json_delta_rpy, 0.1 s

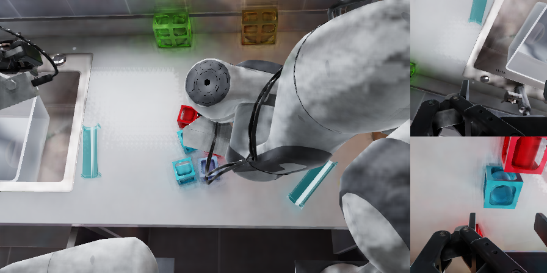R 394 5 86, 31 -10 -94, 28 96 -1, 70. L 346 395 321, 27 10 -96, -38 93 -1, 88. Camera -2 2 912, 37 7 -92, 2 -100 -7

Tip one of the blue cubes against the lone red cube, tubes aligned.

{"right": {"position": {"x": -3.0, "y": 1.6, "z": -2.5}, "rotation": {"roll": -0.2, "pitch": -0.7, "yaw": -0.7}}, "left": {"position": {"x": 0.2, "y": 0.3, "z": -1.3}}}
